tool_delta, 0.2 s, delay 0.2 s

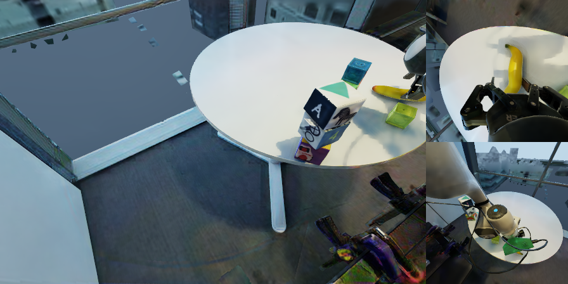R 666 500 613, 14 90 40, -30 43 -85, 76. Camera 539, -5 78 62, 100 6 0

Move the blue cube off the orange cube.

R480503454495497487512
